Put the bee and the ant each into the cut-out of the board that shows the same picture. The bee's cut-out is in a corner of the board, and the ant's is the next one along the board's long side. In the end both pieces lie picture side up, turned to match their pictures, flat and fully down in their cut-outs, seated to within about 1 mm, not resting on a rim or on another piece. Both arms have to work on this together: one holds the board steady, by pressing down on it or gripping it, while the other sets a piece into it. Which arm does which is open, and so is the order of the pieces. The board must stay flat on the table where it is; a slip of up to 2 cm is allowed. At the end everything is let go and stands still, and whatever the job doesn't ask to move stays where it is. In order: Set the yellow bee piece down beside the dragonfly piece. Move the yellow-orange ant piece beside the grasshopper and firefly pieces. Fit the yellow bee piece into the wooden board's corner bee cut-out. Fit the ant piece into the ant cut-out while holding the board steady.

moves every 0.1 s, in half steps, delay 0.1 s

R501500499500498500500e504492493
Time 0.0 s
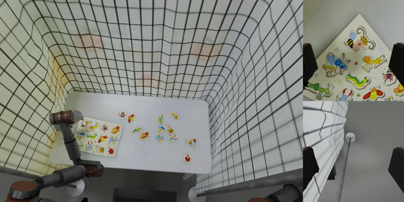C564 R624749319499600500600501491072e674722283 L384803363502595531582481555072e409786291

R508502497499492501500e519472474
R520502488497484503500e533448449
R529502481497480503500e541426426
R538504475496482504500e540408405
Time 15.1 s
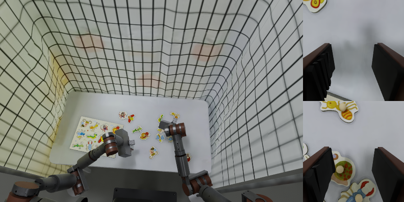C564 R539814365525588540591492460038e549781270 L469816328530595507522500402037e397793287

R540514570499546507500e483440572
R523510559499538507500e484438565
R508506549500532508500e487438560
R495502540500528508500e489442551
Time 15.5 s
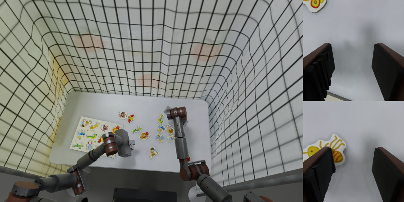C564 R547818379533590529573496432038e545768285 L469816328530595507522500402037e397793287

R486498531500520506500e492446545
R481494526500514506500e493456533
R482494519500510506500e496466524
R487496510e497482511
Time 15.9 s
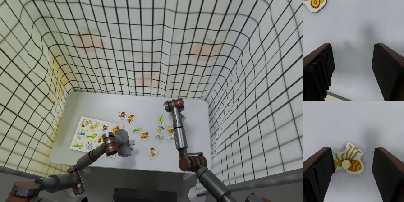C564 R545818385533591524562499422038e543758293 L469816328530595507522500402037e397793287

R496498504e499496501
hold
hold
hold
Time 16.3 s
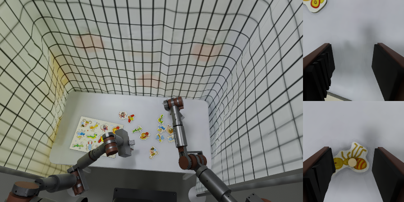C564 R544818386532592524562499421038e543756295 L469816328530595507522500402037e398792288

hold
R500508500 L520492497500504500500
R500518500 L538484495500506500500
R501522501500502500492 L575478492500512500500
R501524501500502500492e523514508 L605478487500518500500e557458550
R500522503500500500494e526518508 L609496486500518500500e547456552
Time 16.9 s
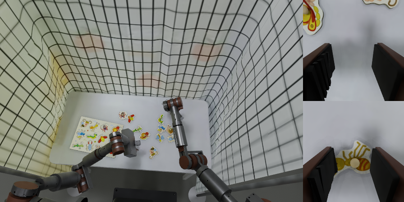C564 R543821387532592525561500421033e544756295 L481813327529596504515500401037e405789291

R503522503501498499495 L600514489500516500500
R503516500 L579524491500514500500
R501512499 L561526492500510500500
R500506500 L534526494e506484520
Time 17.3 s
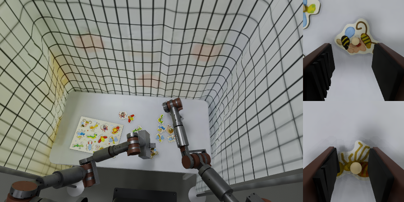C564 R543825387532591525562500421029e547758297 L501817325530595501504500400037e415782297

L514522497500502500500e489490523
Re513506507 L501512504
Re513506507 L499504501
R504500501
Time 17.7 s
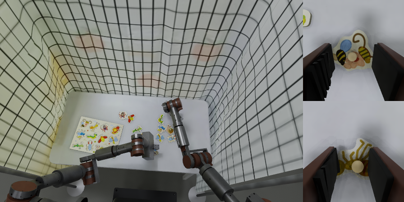C564 R543825387532591525562500421029e548759297 L504820324530595500502500400037e415780299

hold
hold
hold
hold
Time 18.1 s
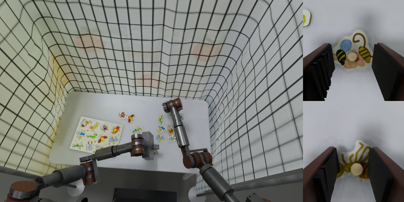C564 R543825387532591526562500421029e549759297 L504820324530595500502500400037e415780299

hold
hold
hold
R504502499 L501512501500500500492
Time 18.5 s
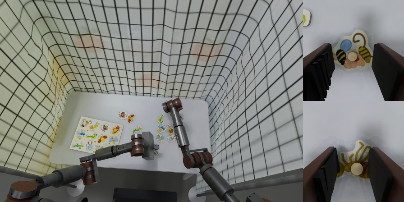C564 R543825387532591526562500421029e549760297 L504820324530595500502500400037e415780299

R507504496 L503522503500500500492
R504504496 L501526501501500501495
R501504499 L500528500
Re516506507 L500520500e492500506
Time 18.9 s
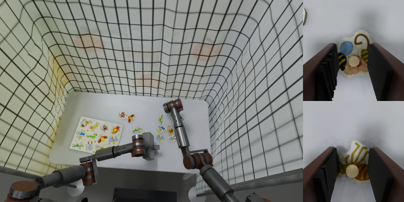C564 R544826387532591525561500421029e549761296 L505824324530595501502500400028e415781299

Re517506508 L500512500e492498509
R504498501 L499506501
hold
hold
